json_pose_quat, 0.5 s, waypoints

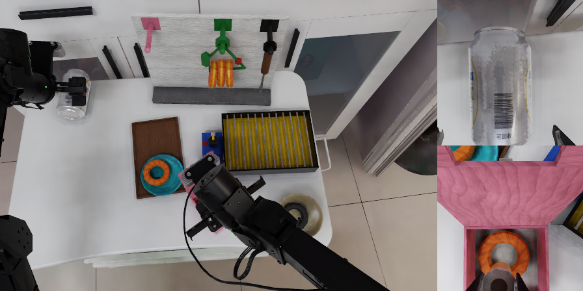R 313 16 83, 37 26 -89, 58 -81 1, 24. L 554 372 90, 42 0 -91, -1 -100 0, 86. Camera 158 12 761, 38 0 -93, 1 -100 0
{"right": {"position": [0.313, 0.016, 0.083], "rotation": [0.067, -0.926, -0.299, -0.222], "gripper": 0.024}, "left": {"position": [0.554, 0.372, 0.090], "rotation": [0.001, 0.976, -0.004, 0.217], "gripper": 0.086}}

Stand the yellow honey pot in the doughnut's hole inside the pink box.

{"right": {"position": [0.318, 0.017, 0.086], "rotation": [0.071, -0.925, -0.293, -0.232], "gripper": 0.013}, "left": {"position": [0.554, 0.373, 0.090], "rotation": [0.001, 0.976, -0.005, 0.217], "gripper": 0.087}}
